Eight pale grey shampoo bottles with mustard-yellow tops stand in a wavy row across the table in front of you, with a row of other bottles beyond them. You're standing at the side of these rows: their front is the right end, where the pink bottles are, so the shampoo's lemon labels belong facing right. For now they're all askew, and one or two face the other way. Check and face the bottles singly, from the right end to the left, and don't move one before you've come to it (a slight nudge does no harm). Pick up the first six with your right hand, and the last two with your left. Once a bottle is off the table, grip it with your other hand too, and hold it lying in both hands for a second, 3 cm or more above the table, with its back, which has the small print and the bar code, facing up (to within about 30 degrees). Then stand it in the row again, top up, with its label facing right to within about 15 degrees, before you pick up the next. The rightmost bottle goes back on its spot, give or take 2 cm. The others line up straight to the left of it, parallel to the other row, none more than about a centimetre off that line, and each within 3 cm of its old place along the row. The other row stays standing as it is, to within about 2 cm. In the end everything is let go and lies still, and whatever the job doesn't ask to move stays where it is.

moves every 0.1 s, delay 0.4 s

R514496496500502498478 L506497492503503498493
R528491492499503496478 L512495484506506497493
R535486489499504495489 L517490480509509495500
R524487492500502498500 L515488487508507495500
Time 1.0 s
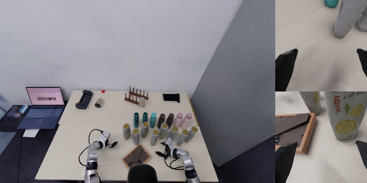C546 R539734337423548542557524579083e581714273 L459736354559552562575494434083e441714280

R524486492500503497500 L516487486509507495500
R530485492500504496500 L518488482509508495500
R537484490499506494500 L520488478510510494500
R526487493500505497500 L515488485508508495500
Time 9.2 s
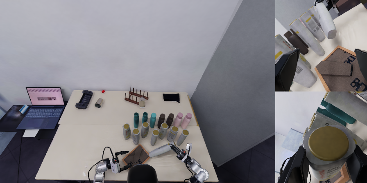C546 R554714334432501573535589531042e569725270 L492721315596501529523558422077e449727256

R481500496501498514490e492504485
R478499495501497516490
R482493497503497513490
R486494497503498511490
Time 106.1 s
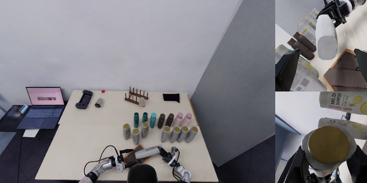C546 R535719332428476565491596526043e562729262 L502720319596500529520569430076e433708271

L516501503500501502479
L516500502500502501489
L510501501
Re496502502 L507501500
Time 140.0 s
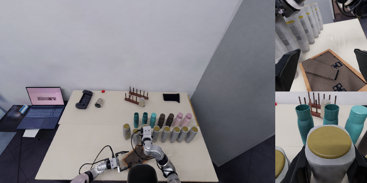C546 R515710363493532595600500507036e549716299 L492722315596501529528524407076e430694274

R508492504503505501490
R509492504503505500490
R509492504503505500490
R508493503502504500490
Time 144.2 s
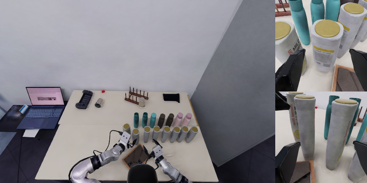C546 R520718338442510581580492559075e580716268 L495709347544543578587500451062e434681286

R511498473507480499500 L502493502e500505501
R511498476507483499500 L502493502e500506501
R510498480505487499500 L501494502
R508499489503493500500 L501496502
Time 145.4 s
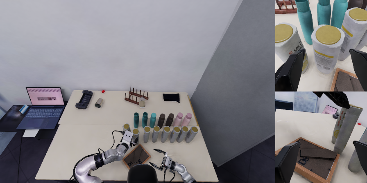C546 R525718318408501538537477590075e587707260 L496708347540544580590500456062e436682290

R506500499
R505500501 Le500505500
R504500502 Le500505500
R504501502
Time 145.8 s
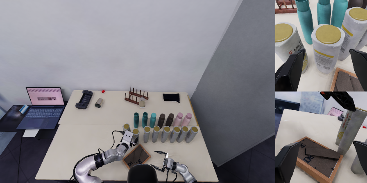C546 R526718315405501532531475592075e588706259 L496708347540545580590500456062e436682290

R503501501 L500497500
R503501501
hold
hold
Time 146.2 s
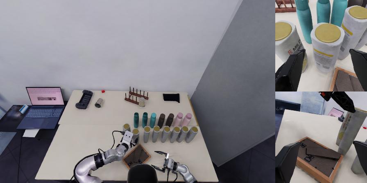C546 R527718315405501532531476592075e588706259 L496708347540545580590500456062e436683290

hold
hold
hold
hold
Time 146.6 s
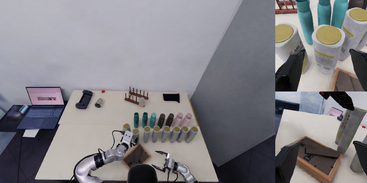C546 R527718315406501533532476592075e588706259 L496708348539544581590500456062e436683290

L505506507
L509511514
L509513519
L507513521
L506510518
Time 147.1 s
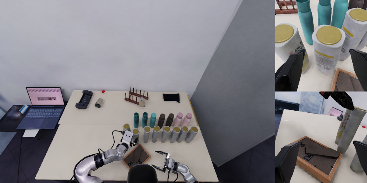C546 R527718315406501533532476592075e588706259 L496708348540544580590500456062e437684291

L504508515
L502504510e506511504
L502502507e504510503
L501497505502500500460
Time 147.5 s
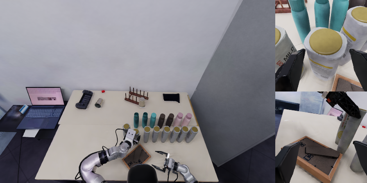C546 R527718315406501533532476592075e588706259 L501713354540545580590499456062e441687295

L500494503503500500460
L501497501502501500468
L501497501502501500472
L501497501502500500472
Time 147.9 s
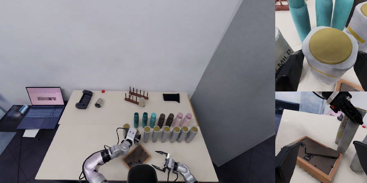C546 R527718315406501533532476592075e588706259 L501715357539545580590499457048e443690297

L500497501501500500472
R499503500508500497500 L500485501
R499507500516500494500 L500472501
R500510500522500491500 L499465505509498500490
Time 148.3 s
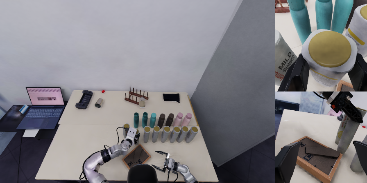C546 R527718315406501533532476592075e588706259 L501715357539545580590500456044e443690297

R500510500523500491500 L497464510517497500490
R500510500523499491500 L500468503515497496490
R499511499523499491500 L503467496510498490490e496507496
R500508499515500493500 L502472488503501484490e492507492
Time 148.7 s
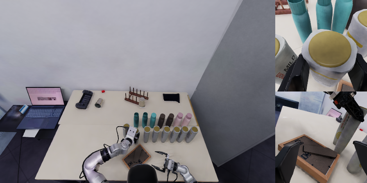C546 R527720315406500534531462587075e586709259 L501709357538544581590502456044e443688297

R500504499507500496500 L499474486499503482490
L495478485496505480490
L496483484494508478490
L494490484494508477490
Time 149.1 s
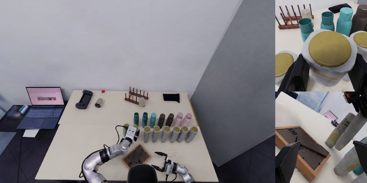C546 R527723315406501533526438574075e583713259 L500702357539532586591501459044e441688295

L495492485494508476490e486511477
L495494486495508475490e488514477
L495493487495507475490
L493493489496506475490
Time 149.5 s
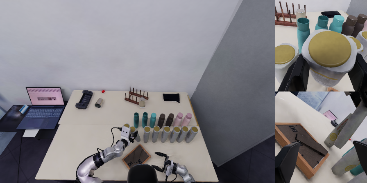C546 R527723315406502533525437573075e583714259 L496699352549530582587478456044e436690288

L494493489497506475490
L492496490497505476490
L492497490496504476490e506532480
L493500489495504476490e509532481
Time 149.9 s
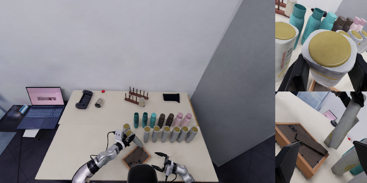C546 R527723315406502533525437573075e583714259 L493703346562523575574450455044e432697279

L493502489495504477490
L492505489496504478490
L494507489495504477490
L494509489495504478490
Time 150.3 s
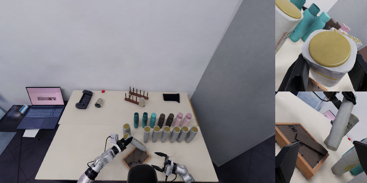C546 R527723315406502533525437573075e583714259 L490707343569511572555428458044e434708271

L495509488495504478490
L495510488495504479490
L497509487496504478490
L499503490498504485490e514514493
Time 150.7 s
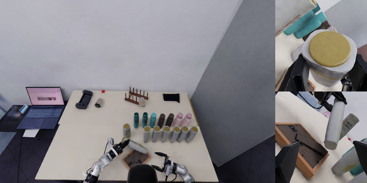C546 R527723315406502533525437573075e583714259 L487711340570501571538415464044e437715265

L500502491499504487490e514514495
L500502491499504487490
L499504490498504488490
L502500491499504489490
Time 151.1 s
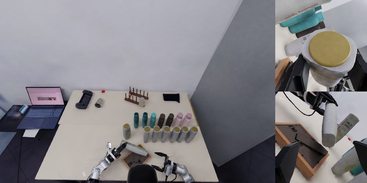C546 R527723315406502533525437573075e583714259 L484718337570489571515406471044e441720261

L503498492500504490490e512509498
L503498492500503489490e515511498
L502499491500504490490
L501498492501504491490
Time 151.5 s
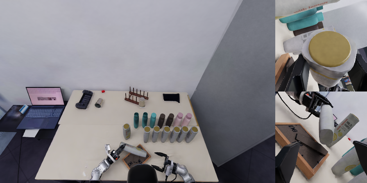C546 R527723315406502533525437573075e583714259 L482721336569485570506404473044e445724259

L503498492500504491490
L504496493501503492490e509506499
L506493493502503494490e509506499
L506492494502503495490
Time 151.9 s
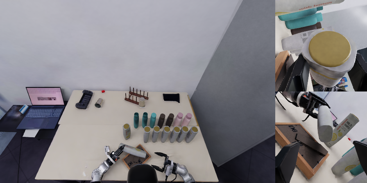C546 R527723315406502533525437573075e583714259 L481723335568481570498403475044e448726259

L505491495502503497490
L507491495502504496490
L507490495503504496490
L506491496502503496490
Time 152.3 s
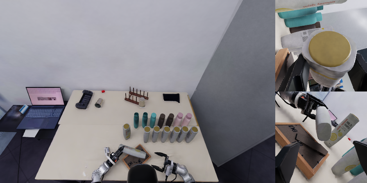C546 R527723315406502533525437573075e583714259 L481724334567479571495403476044e450727259

L504493497502502497490
L502497499
hold
hold
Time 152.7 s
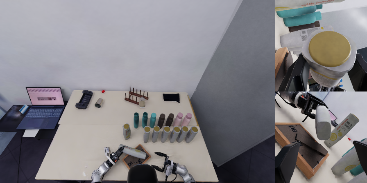C546 R527723315406502533525437573075e583714259 L482723333568478569493403476044e450727259

hold
hold
hold
R485499504
